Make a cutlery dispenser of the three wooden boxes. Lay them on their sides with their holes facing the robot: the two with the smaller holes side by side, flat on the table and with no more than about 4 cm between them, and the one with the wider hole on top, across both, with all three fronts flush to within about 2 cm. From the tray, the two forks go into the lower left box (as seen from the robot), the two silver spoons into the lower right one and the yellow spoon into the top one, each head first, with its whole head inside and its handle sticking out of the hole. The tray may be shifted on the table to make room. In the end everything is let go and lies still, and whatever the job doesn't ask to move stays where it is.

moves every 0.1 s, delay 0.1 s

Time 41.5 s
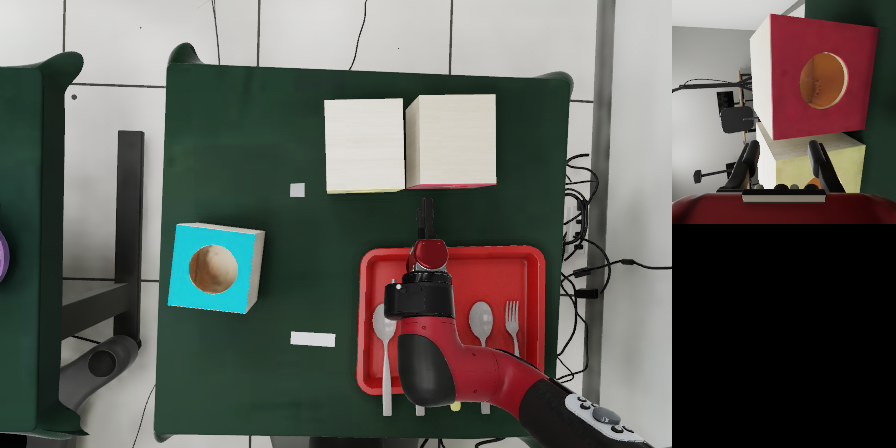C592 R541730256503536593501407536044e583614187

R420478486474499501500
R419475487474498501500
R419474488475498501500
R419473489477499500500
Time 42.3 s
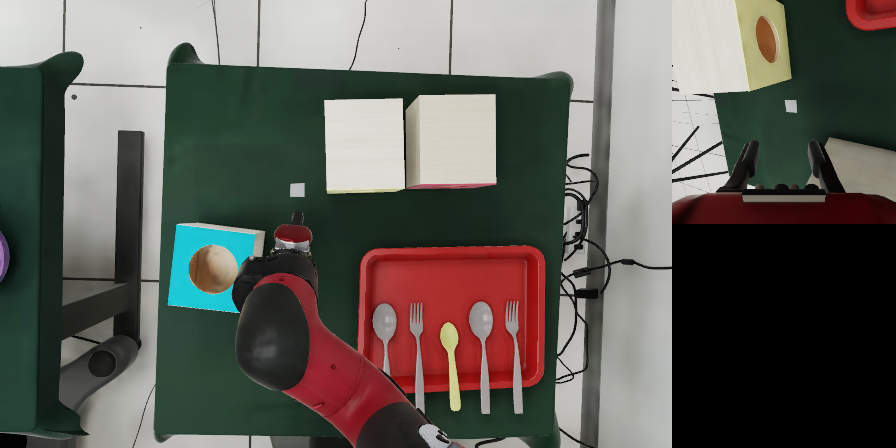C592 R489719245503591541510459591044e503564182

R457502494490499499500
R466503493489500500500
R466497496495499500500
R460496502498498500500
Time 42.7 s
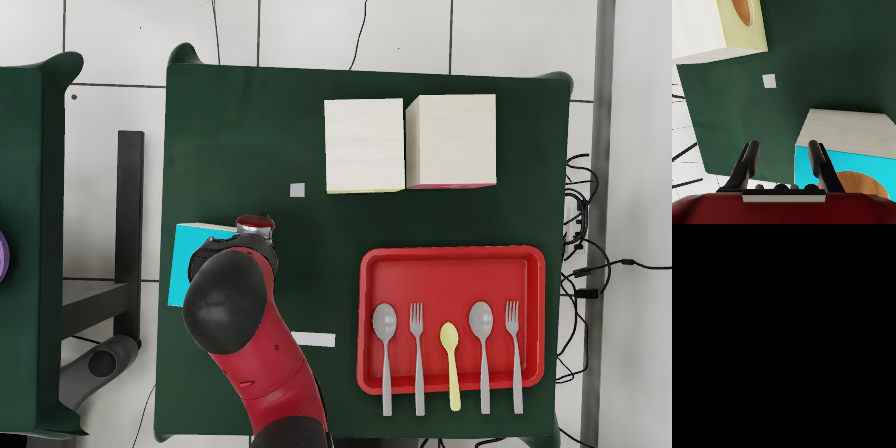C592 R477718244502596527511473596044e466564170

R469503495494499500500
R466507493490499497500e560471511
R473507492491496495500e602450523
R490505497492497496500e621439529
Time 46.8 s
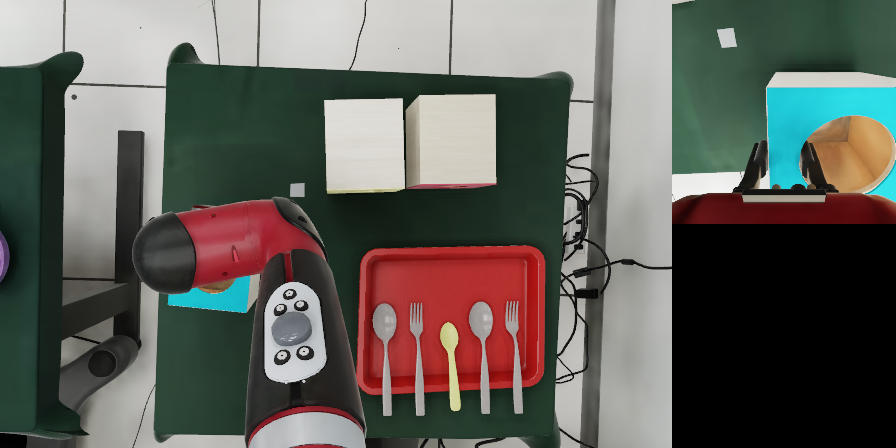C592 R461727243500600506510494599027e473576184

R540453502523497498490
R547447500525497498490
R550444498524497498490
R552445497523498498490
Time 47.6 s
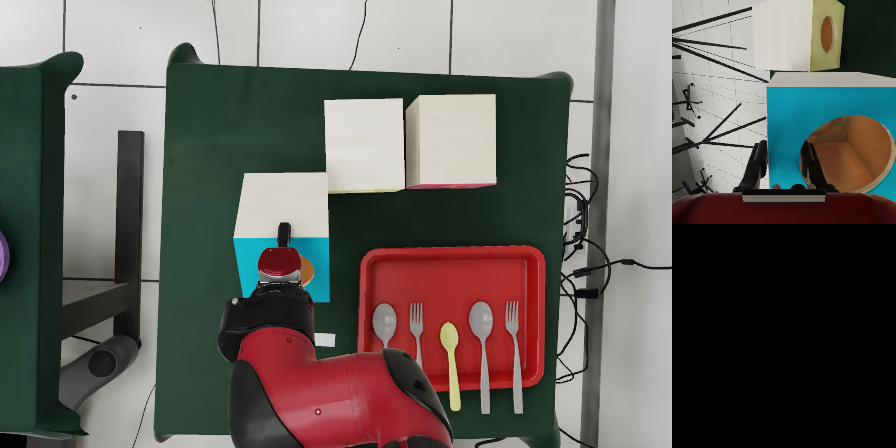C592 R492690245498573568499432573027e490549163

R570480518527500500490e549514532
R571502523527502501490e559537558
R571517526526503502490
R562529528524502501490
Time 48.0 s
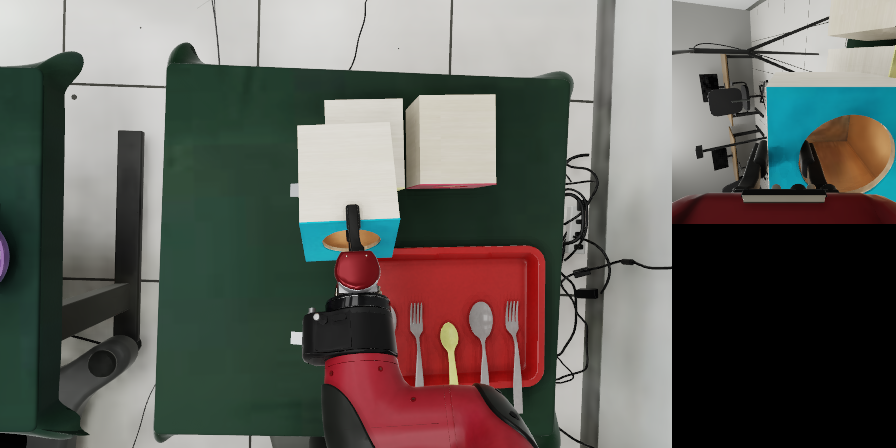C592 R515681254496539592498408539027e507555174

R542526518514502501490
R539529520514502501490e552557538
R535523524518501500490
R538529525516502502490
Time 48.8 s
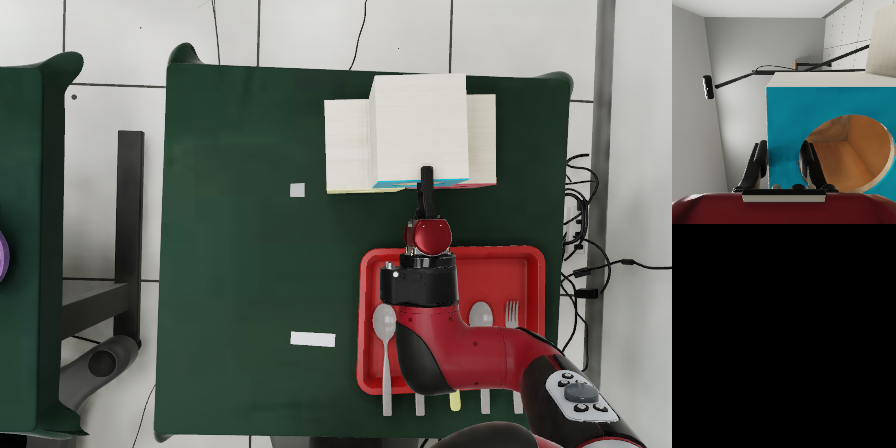C592 R538697268497501600500400501027e538594200

R502497502
R502497502
R502496502
R502496502
R502497501
R502498501
R501498501
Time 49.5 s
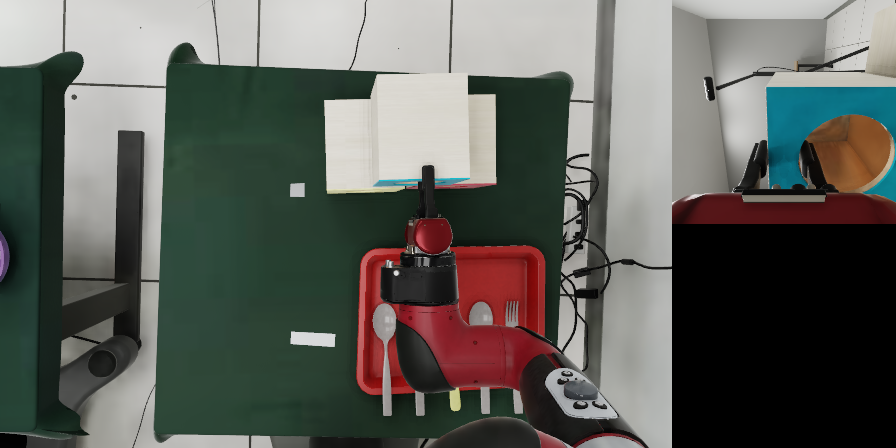C592 R539697269497501600500400501027e539595200

hold
hold
hold
hold
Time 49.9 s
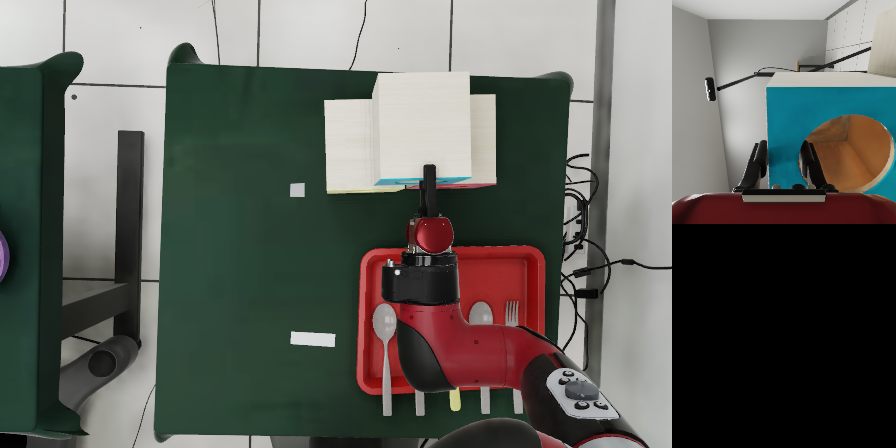C592 R539697269498500600500400500027e539596201

R500505500
R500509500
R500513499
R500514499
R500510499
R500506499
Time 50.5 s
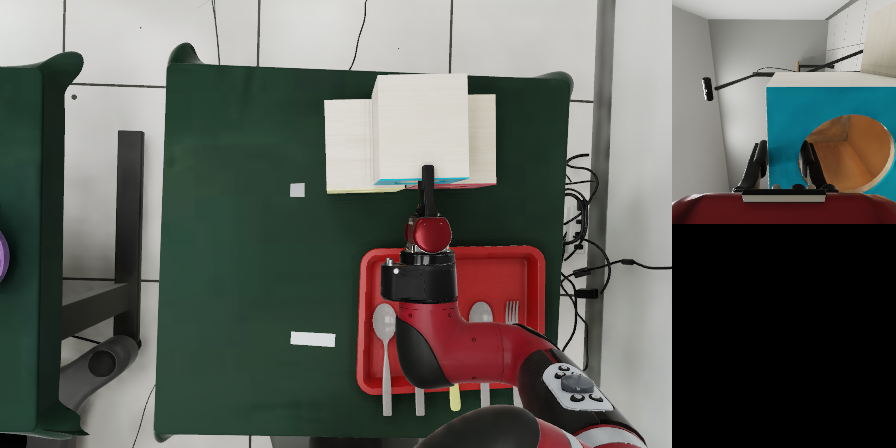C592 R539700269498499600500400499027e540599201

R500505499
R500505499
R500505499
R500505499
R500505499
R500505499
R500503499499500500518
R500501499498500500518
R499501499499500500516
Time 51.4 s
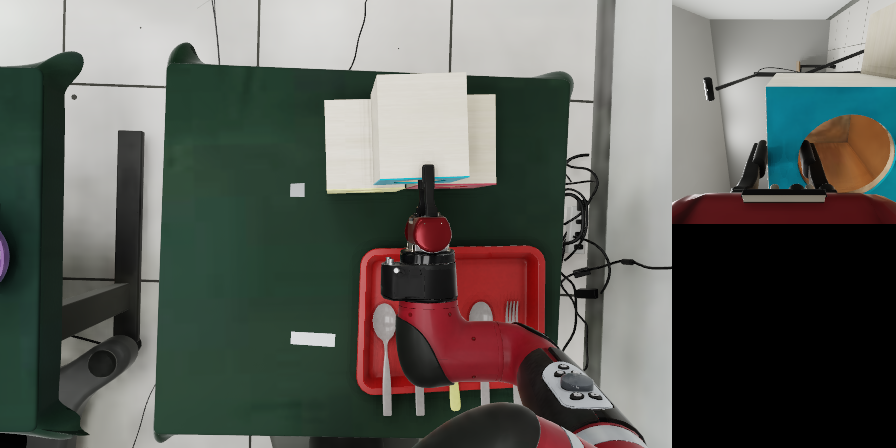C592 R539700269498499600500400499035e540599202

hold
R499501498
R499502498
R499502499
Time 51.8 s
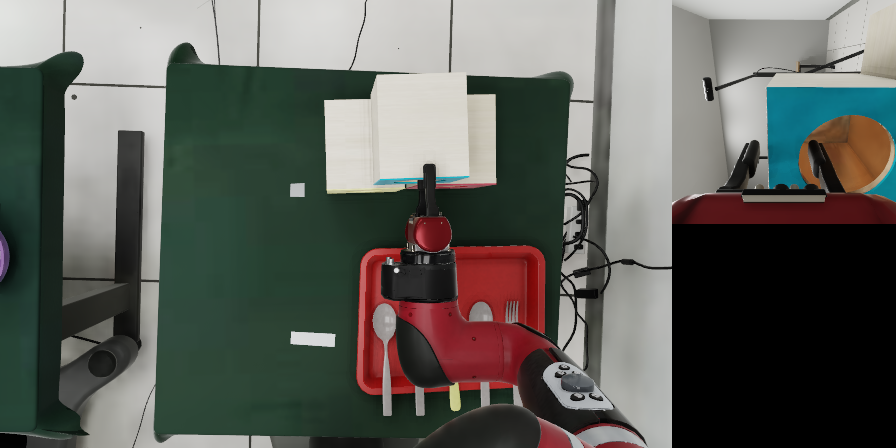C592 R539700269498499600500400499044e540599202

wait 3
R500501493
R500501487
R501501478
R503501473499500499500
R504508467494500494500
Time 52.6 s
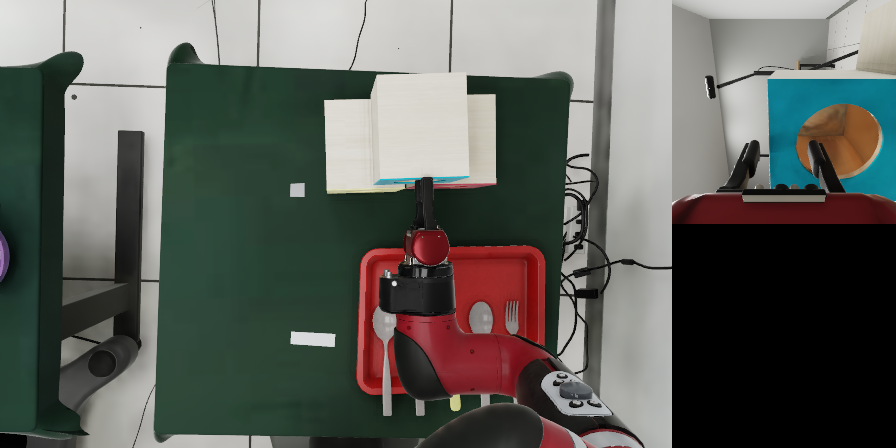C592 R538700263497499600500400499044e540599201

R505513464490500488500
R505518456485498481500
R503522450481496477500e480486499
R503524447480494475500e476487499
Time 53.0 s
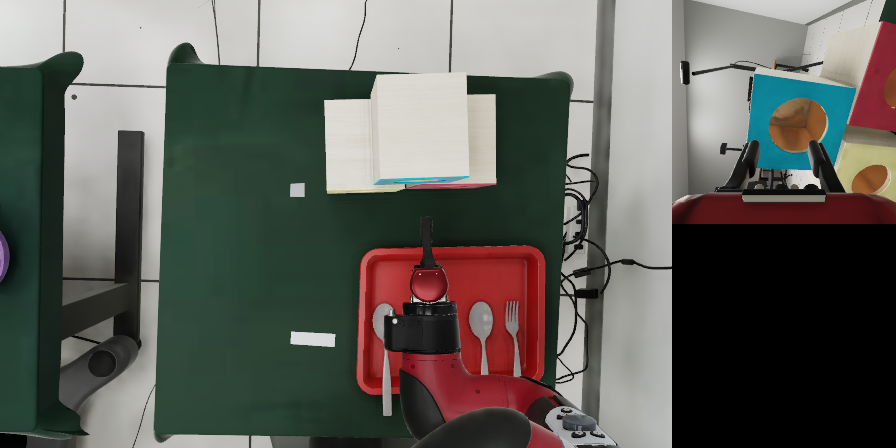C592 R540707247497517599479404516044e537597201

R504524447480493475500
R504525446479490476496
R502525445479488477500
R503524446480486477495
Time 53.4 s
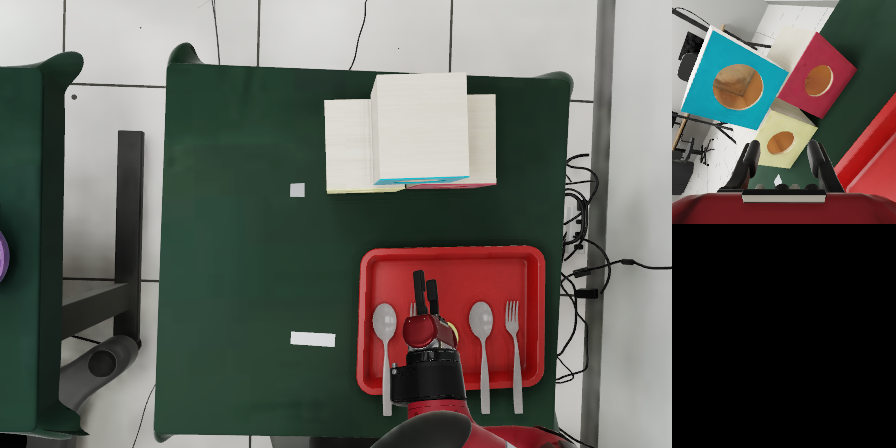C592 R543719223498549587441429539041e525594202

R502526444479485478500e472505504
R502527444479483479500e475508504
R503526444480483481500
R503527444480481482500
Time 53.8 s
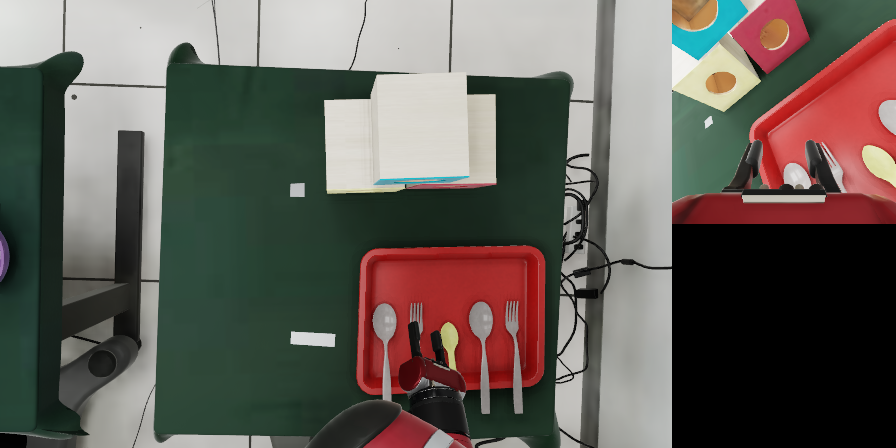C592 R544729203498571571417459539039e515596203

R503527444479479483500
R503527447479478486495
R503527448479477487495e474524505
R503523457483479490500e481522504
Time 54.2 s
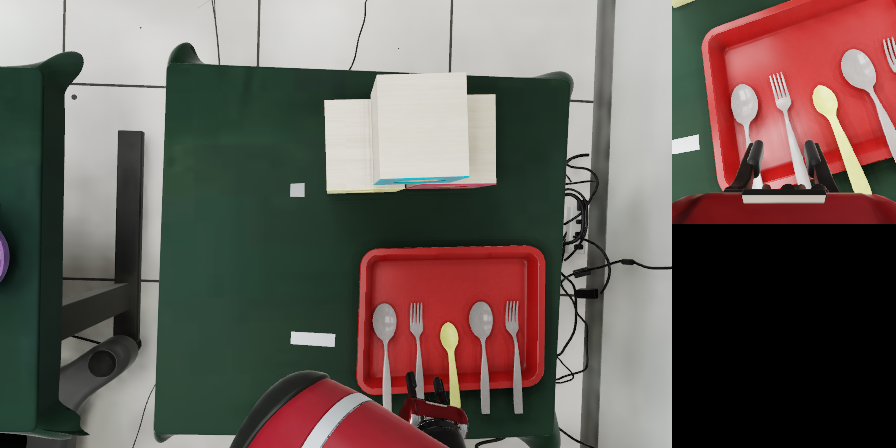C592 R546740180499589546403489520036e504605206

R502518465486483494500
R502513476490489496500
R501509486494492497500
R500504495498496499500
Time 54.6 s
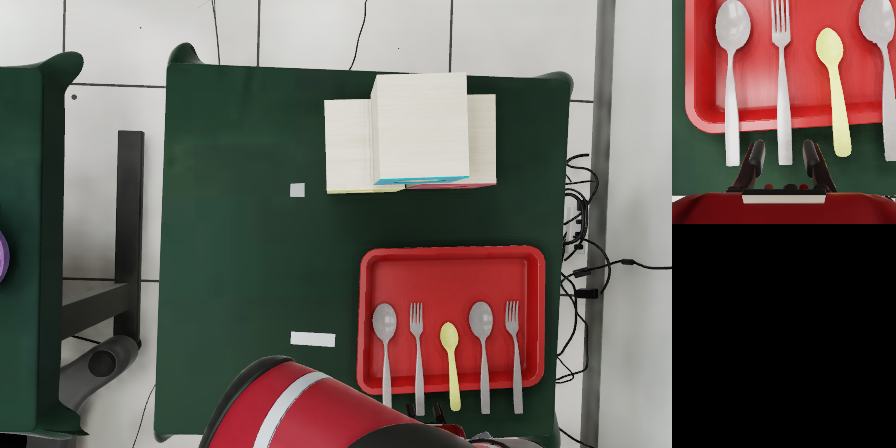C592 R546747166499596529400499500035e498612207

hold
hold
hold
R501504499
R501507497
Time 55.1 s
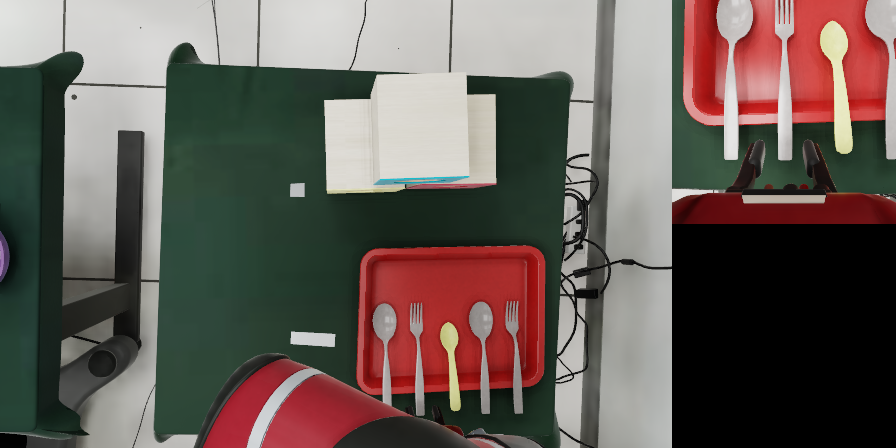C592 R546748165499596528400500498035e497614207

R502514498
R501519501
R500518503
R499514502
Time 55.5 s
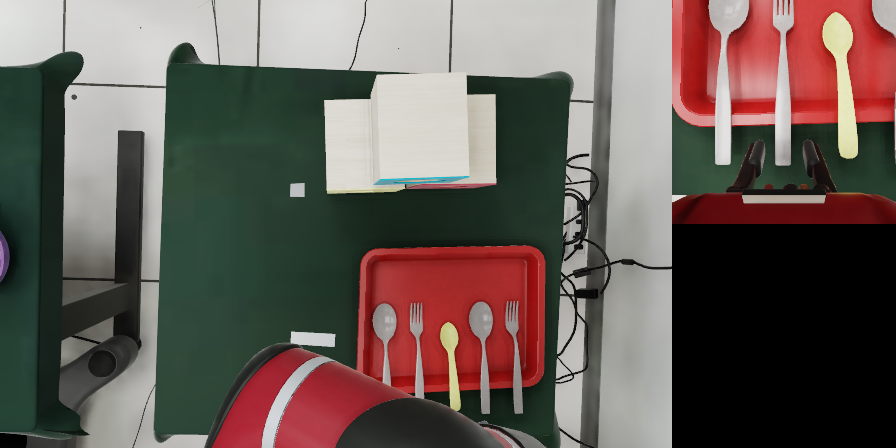C592 R547753165499596528400500498035e500619208

R500507501500500500465
R500503501500500500465
R500501501500500500480
R500501501500500500485
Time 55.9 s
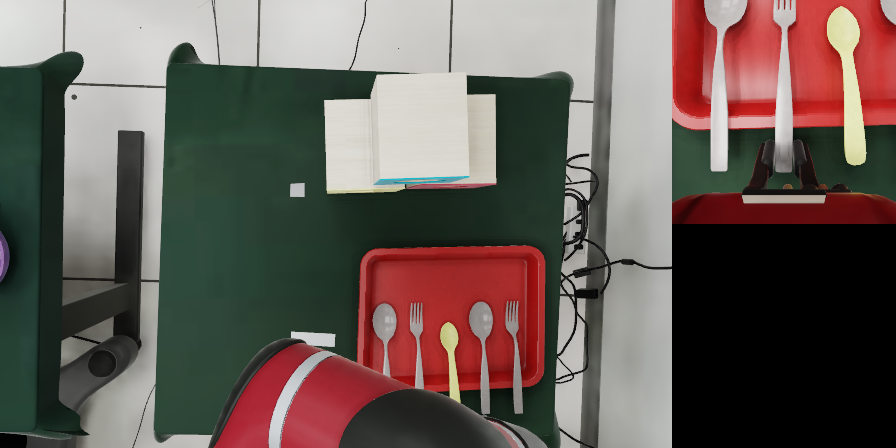C592 R547755166499596528400500497016e500621209

R500501500500500500485
R500501500500500500485
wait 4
R500495500
R500489500
R499481503
R498476505
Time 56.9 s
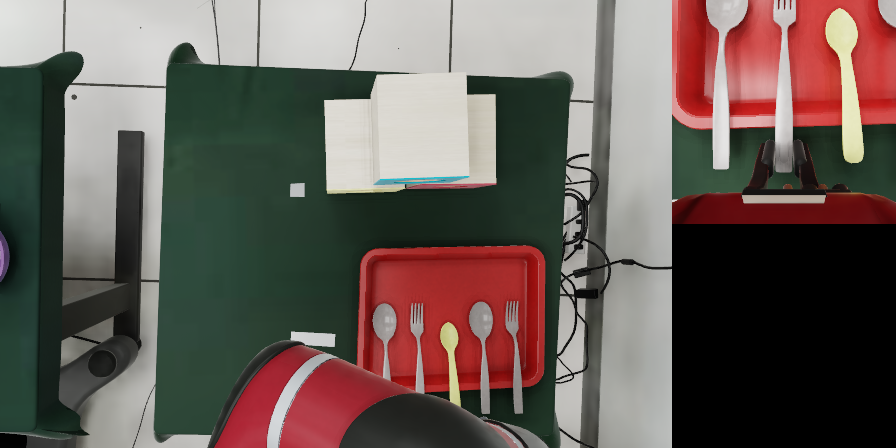C592 R547753165499596527400499498016e499618208

R493478514
R488481521
R479483535e460456480
R474483545e453451473
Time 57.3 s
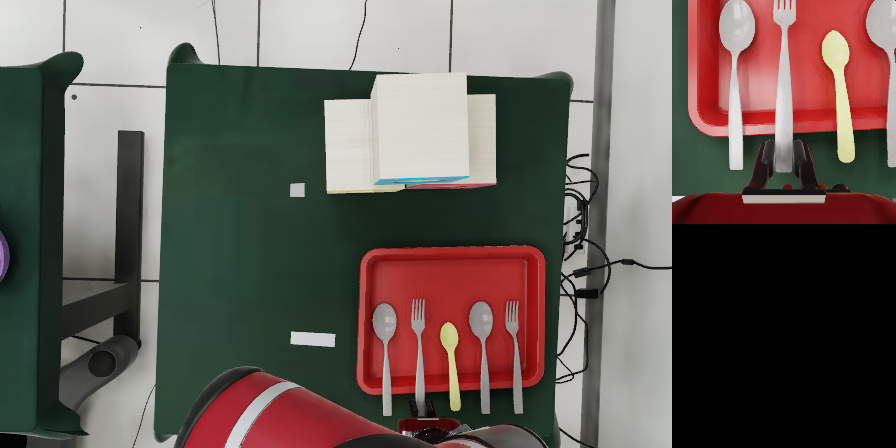C592 R545746170500597526400500500016e490607204

R466484559503497500490
R461486565502496500490
R456489568502494501490
R454492567503493500490e428491460
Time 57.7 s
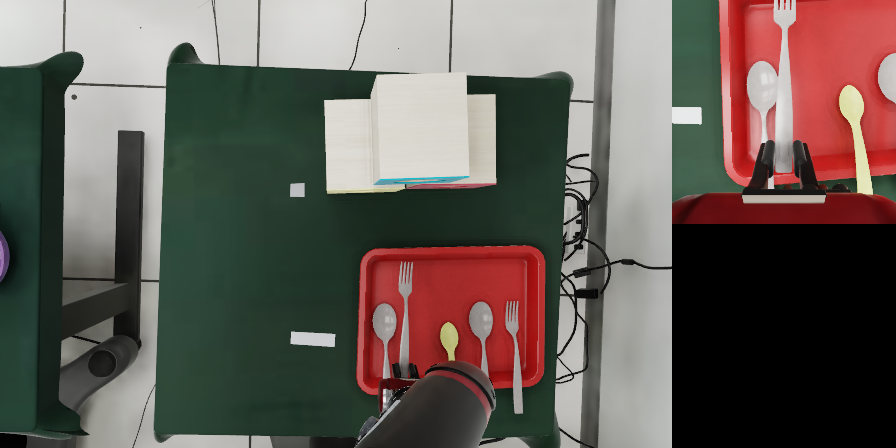C592 R536741189501597526400500503016e470593193

R460495555502494500490e437505467
R466497545501494500490
R480499529500495499490
R487499518500496499490
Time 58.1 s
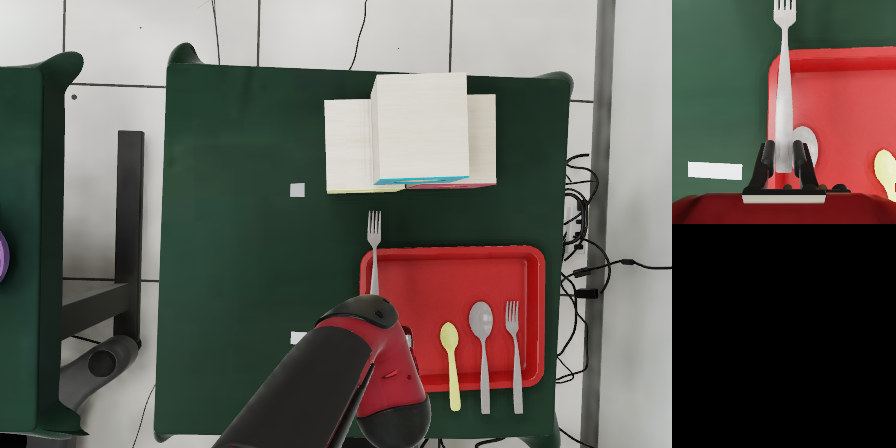C592 R522739211499596528400499499016e448594182

R495499507
R499498502
hold
hold
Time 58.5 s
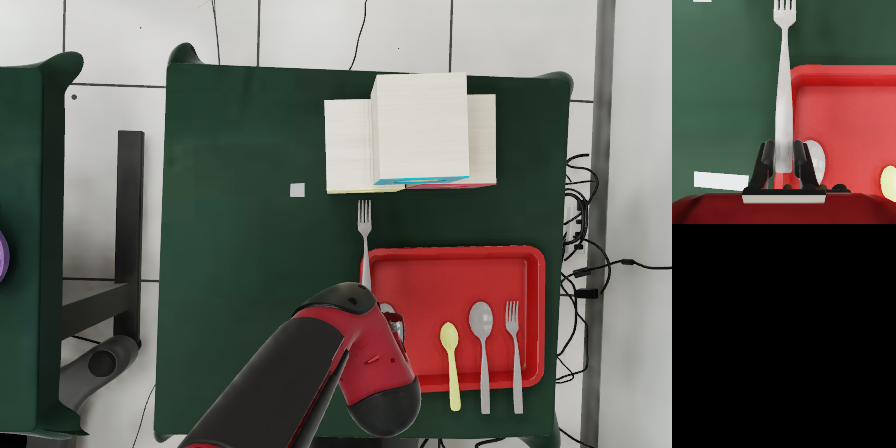C592 R521739213499596528400500497016e444597180

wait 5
R499501506
R499501512
R498504525
R498506534
R497507540
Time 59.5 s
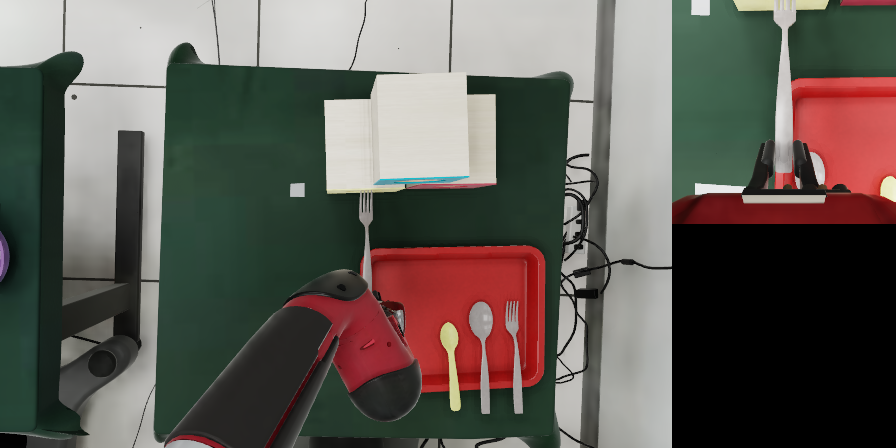C592 R521740221499596527400499499016e441602180

R497507541
R497509539
R497512537
R497515532
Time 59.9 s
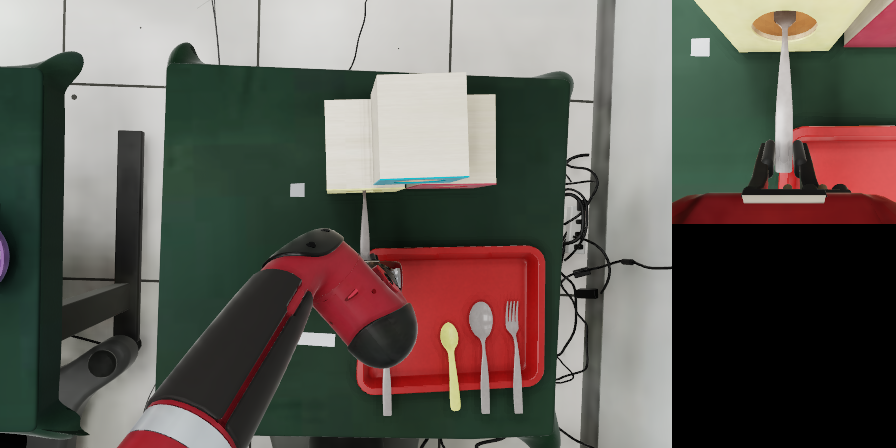C592 R520742235499596528400499498016e438610180

R498517528
R498518522
R498519519
R500516514
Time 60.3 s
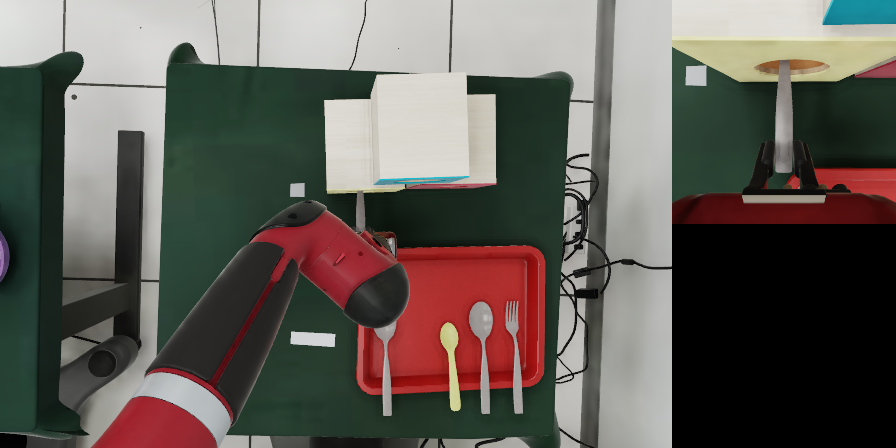C592 R519748245499596528400500497016e437619182

R500514511
R501508506
R502503502
R502501501
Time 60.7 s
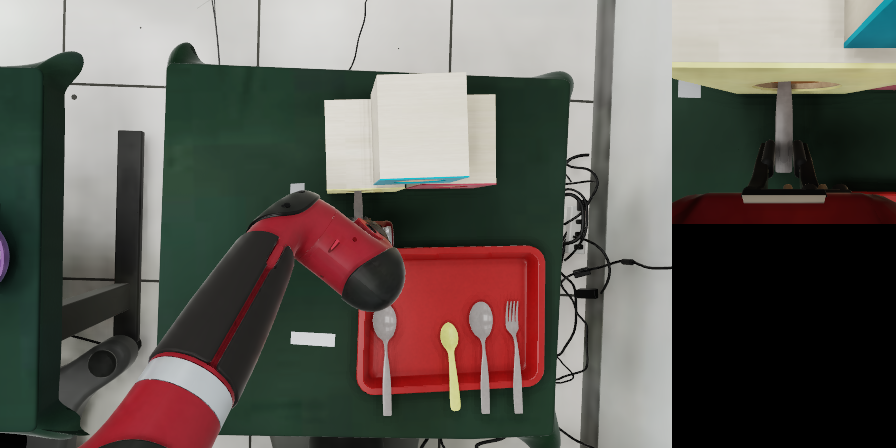C592 R518752249499596527400500497016e437624183

R502501501
hold
hold
hold
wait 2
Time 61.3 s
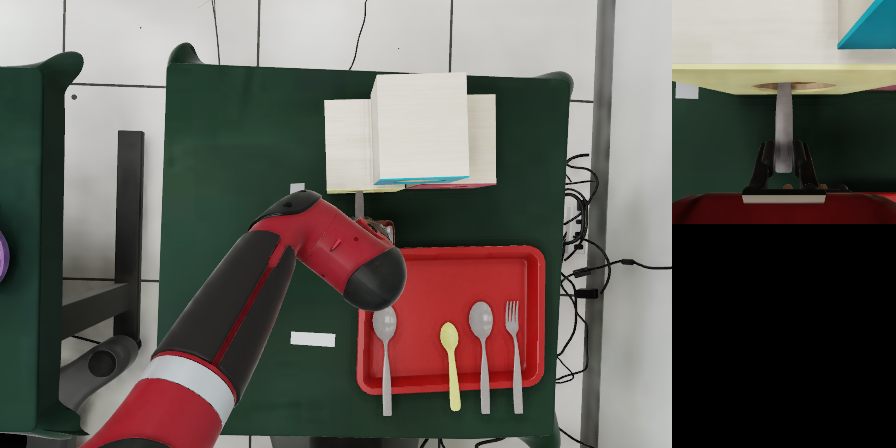C592 R519753249499596528400500497016e438624183

hold
R500501500500500500518
R500501500500500500518
R500501500500500500514
hold
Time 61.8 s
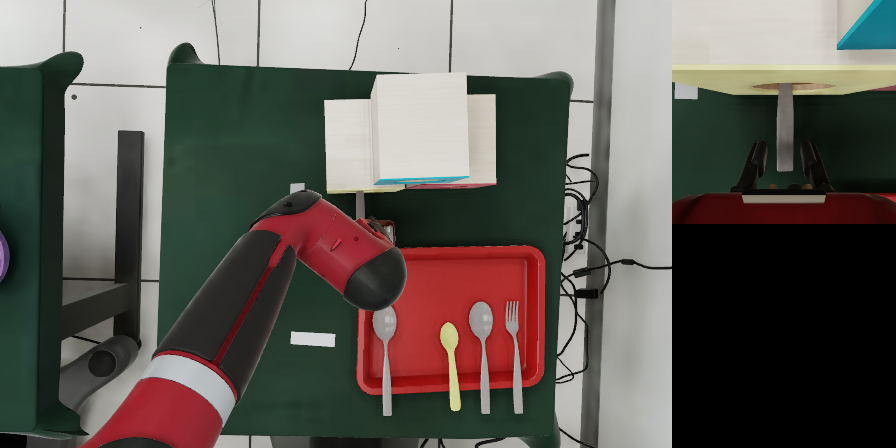C592 R519753249499596528400500497031e438624183

hold
hold
R500496496
R500492491
R504488485
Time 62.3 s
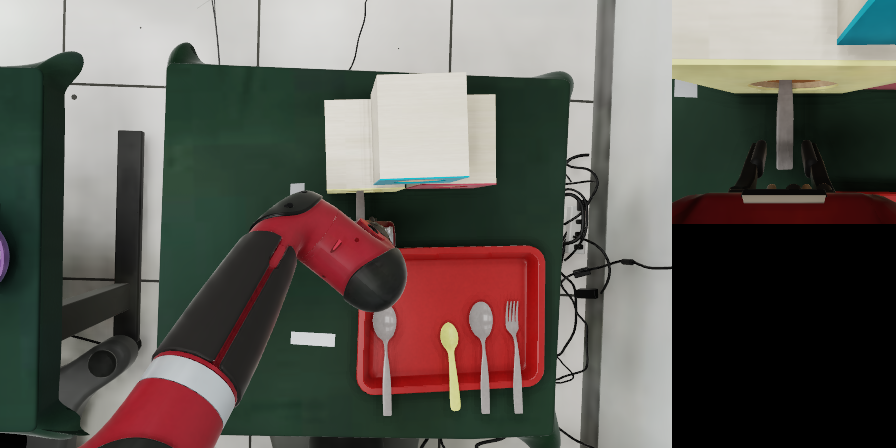C592 R519752248499596527400500497032e438623183

R507487482
R517489474
R527492468
R540495458
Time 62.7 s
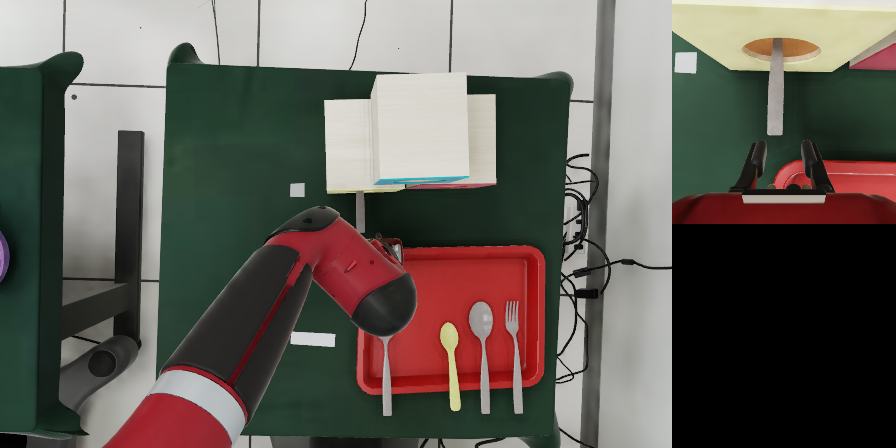C592 R523749240499596528400501495032e442616185

R548496452500503501500
R553497448500505501500
R554498448500505501500
R553498447500505501500
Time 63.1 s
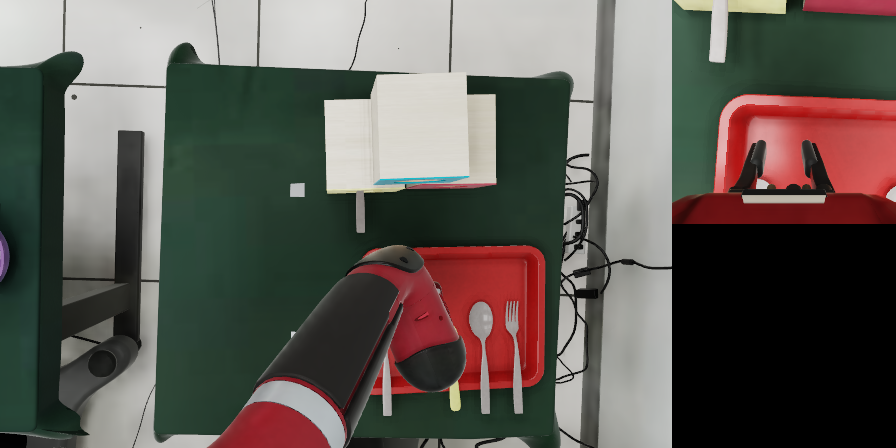C592 R539748221499596528400501493032e461605193

R554498447500505502500
R555497447500505502500e586483519
R555496446500506501500e587488514
R555495445500505500500
